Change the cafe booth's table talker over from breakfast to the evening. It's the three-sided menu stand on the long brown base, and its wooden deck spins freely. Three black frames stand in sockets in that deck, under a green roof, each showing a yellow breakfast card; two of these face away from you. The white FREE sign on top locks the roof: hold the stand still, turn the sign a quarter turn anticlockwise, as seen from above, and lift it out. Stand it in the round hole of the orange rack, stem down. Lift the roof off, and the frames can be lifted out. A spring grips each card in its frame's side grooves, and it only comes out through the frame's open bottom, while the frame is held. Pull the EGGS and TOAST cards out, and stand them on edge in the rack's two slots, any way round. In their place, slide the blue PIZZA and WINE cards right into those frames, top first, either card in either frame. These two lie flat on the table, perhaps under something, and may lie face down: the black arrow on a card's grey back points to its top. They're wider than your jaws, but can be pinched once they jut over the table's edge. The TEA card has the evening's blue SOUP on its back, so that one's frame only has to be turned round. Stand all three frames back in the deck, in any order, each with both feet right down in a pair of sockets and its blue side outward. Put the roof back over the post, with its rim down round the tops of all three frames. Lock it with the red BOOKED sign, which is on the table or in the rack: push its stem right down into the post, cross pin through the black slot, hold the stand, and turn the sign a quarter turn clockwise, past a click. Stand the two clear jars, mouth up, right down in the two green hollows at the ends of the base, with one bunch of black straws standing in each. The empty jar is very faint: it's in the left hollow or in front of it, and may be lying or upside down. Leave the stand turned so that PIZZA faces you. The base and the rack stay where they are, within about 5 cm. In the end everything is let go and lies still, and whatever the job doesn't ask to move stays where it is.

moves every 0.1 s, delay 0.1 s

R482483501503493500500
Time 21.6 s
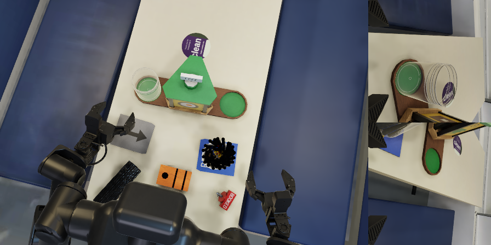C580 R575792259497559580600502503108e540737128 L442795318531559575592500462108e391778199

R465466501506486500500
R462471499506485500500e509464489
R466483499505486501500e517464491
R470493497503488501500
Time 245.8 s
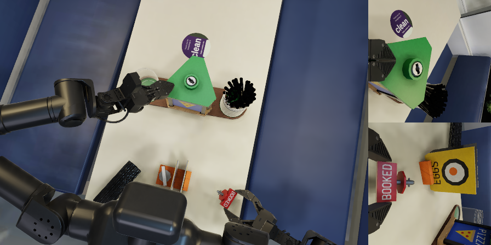C580 R542805229428548550555496583072e607703179 L492760326572557540548500413000e364708275

R487494521518494506490 L500502499
R488499521518494507490 L500502499
R487500520517493507490 L500502499
R487500520517493506490 L500502499
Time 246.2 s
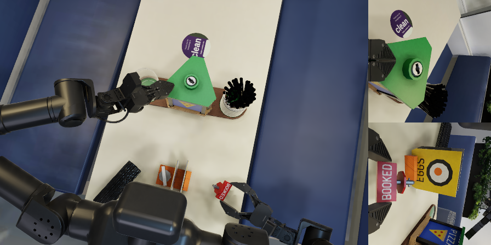C580 R536802238419526553548479585072e608718185 L492760326572557540548500413000e364708275

R488496521518494505490 L499502502500505500500
R488494521519495505490 L498502505500510500500
R490488521519495504490 L496502510500511501500
R490484521519495502490 L496502511500511501500
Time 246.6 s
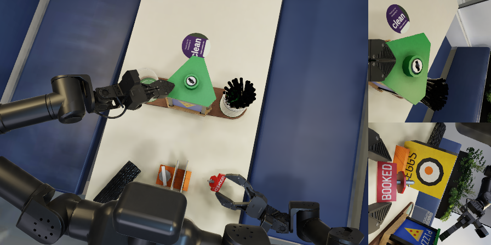C580 R532800245414507550544460580072e607730193 L492760326577556530537500407000e364708275

R493478522520496501490 L497502511500511501500
R493474521520497500490 L498502511500510501500
R494469520519498498490 L499502511500510501500
R495465518518498498490 L499502510500510500500
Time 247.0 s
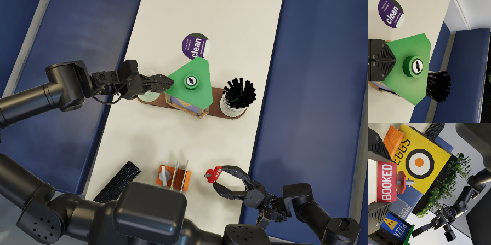C580 R529792252412495547540441570072e606733196 L491760329580557519523500403000e366707277

R499475513513499498490 L499502508500506500500
R498475512513499497490 L499502508500506500500
R498470513515499496490 L500502507500509501500
R499474512512500497490 L500502507500506501500
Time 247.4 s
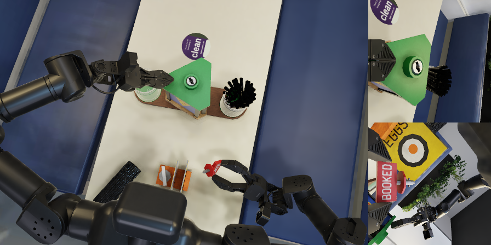C580 R528779258410490543535425555072e608727196 L491760332582557507508500400000e369707281

R498476512513499496490 L501502508500507500500
R496473513516498494490 L501502508500511500500
R495470517519498493490 L501503510500511501500
R494473516519497492490 L502503510500511501500
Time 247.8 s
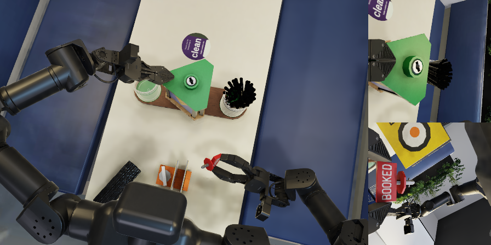C580 R526769263409489539528412539072e608723195 L492760334582557495494500400000e375707285

R493478515518497491490 L502502510501511500500
R494482515516497491490 L502503509501510500500
R496489509510498494490 L501503507500506500500
R496491509510498494490 L501503504
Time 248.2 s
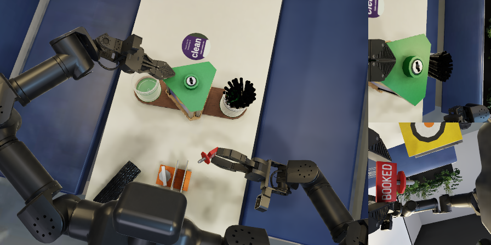C580 R524762269406492533516403521072e609720195 L493760337581556484481500402000e381707289

R495493508510498493490 L500503502
R495491510510498494490 L499502501
R497495505506499496490 L499502501
R498496505506499497490 L500503501
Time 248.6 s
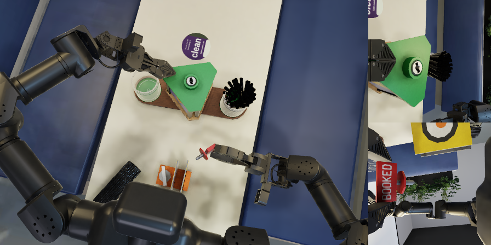C580 R522760271405496530507401510072e609719196 L493760337581556484480500402000e382707290

R497497504506498496490 L500503501
R497495505506498497490 L499502501
R497495505505499497490 L499502501
R497496505505499497490 L499503501
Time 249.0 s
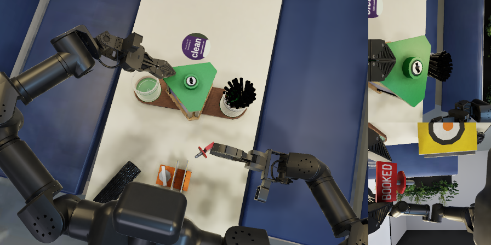C580 R522760273404499528502400503072e609719197 L493760337581556484480500402000e382707290

R497496505506499496490 L499503501
R498497503504499498490 L499502501
R498497501 L500502501
L500503501
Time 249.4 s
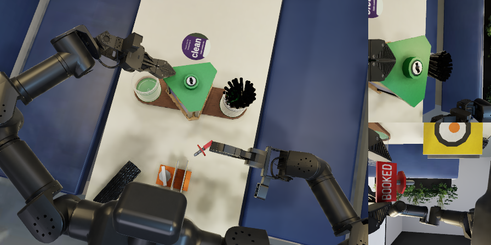C580 R521759274404501527499400498072e609718197 L493760337581556484480500402000e382707290

L499503501
L499502501
L499502501
L499503501
L499503501
L499502501
R497497506506498495490 L499502501
R494493511513497490490 L499503501
R491489515517496489490 L499503501
R491489514517496489490 L499502501
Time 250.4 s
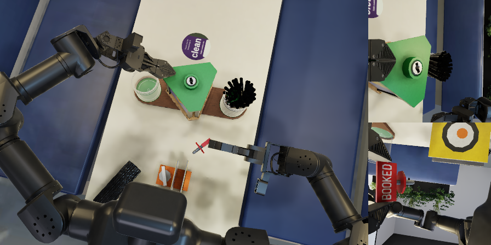C580 R519757277403507525490402486072e609718199 L493760337581556484480500402000e382707290

R491489515516496490490 L499502501
R491488516516495490490 L499503501
R491489517516494490490 L499503501
R492488517517494490490 L499502501
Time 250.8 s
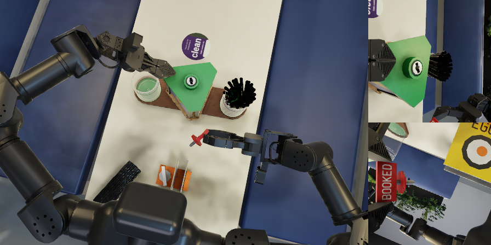C580 R515753284404518520476411461072e609719204 L493760337581556484480500402000e382707290

R494489519517493491490 L499502501
R494488519516492491490 L500503501
R494487521515491492490 L499503501
R494486521515490492490 L499502501
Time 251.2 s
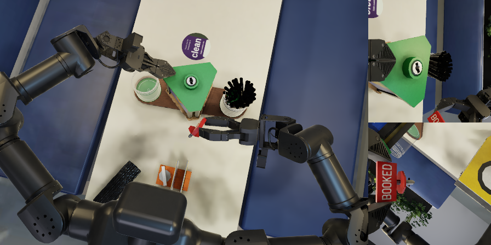C580 R514751290405526515470424442072e607720212 L493760337581556484480500402000e382707290

R494487522515489493490 L499502501
R495487522515489493490e488506533 L499503501
R495488522515489493490e487504533 L499503501
R494487522514489494490 L499502501
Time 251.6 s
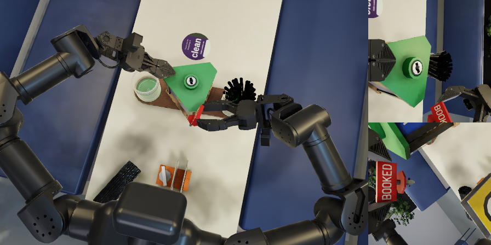C580 R512746300407536505474445421072e603721227 L493760337581556484480500402000e382707290

R495488522514489493490 L499502501
R495489522514488493490 L499503501
R494489522514488493490 L499503501
R494490522514489493490 L499502501
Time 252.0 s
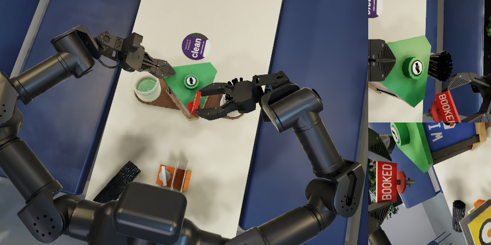C580 R511742309411545498484464408072e597719239 L493760337581556484480500402000e382707290

R495490522514489492490 L499502501
R496491522514489492490 L499503501
R495490522514488493490 L499503501
R496491521514488493490 L499502501
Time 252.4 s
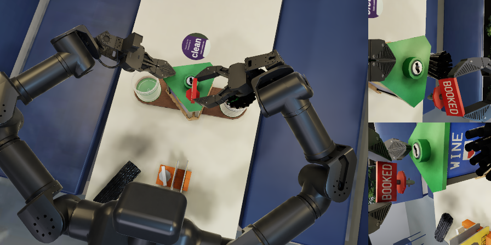C580 R509738317417556494497485401072e591714248 L493760337581556484480500402000e382707290

R496495522513490493490 L499502501
R496499520510492494490 L499503501
R497501516507494496490 L499503501
R498505511504497498490e494490505 L499502501
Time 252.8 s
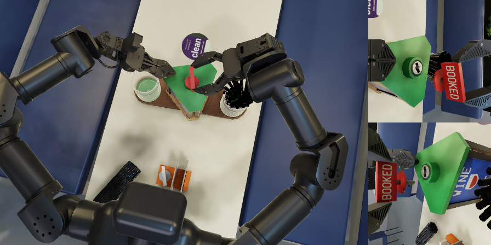C580 R508736325423564493509500400072e585710254 L493760337581556484480500402000e382707290

R500508507e498491502 L499502501
R502510505 L499503501
R502508504 L499503501
R500507504 L499502501
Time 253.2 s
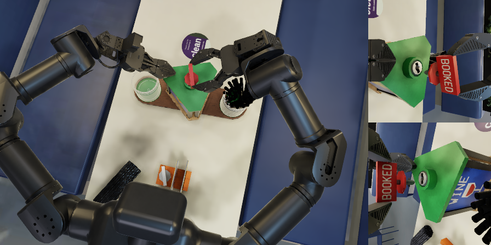C580 R508739327424564493510501401072e584709255 L493760337581556484480500402000e382707290

R499508504 L499502501
R499508504 L499503501
R500508503e499494501 L499503501
R500506502e500492500 L499502501
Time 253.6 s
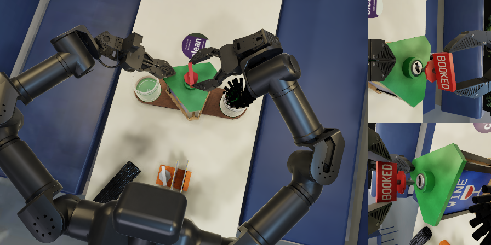C580 R507741328423564493510501401072e583709256 L493760337581556484480500402000e382707290

R503503501 L499502501
R503501501 L499503501
R502501501 L499503501
L499502501
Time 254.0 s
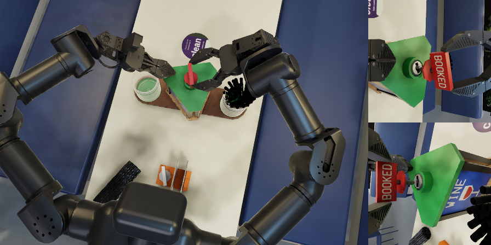C580 R507742329424564493510501401072e583707256 L493760337581556484480500402000e382707290

L499502501
L499503501
L499503501
L499502501
L499502501
L499503501
L499503501
R500501501500498500490 L499502501
R501503502500497500490 L499502501
R500506501 L499503501
R499508499 L499503501
R499507499 L499502501
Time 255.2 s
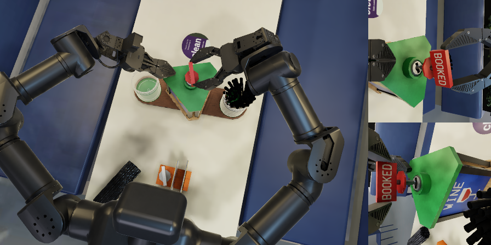C580 R508743330424564491512501401072e583707256 L493760337581556484480500402000e382707290

R499507499e501495499 L499502501
R499507499e501494499 L499503501
R502506500 L499503501
R501503500 L499502501
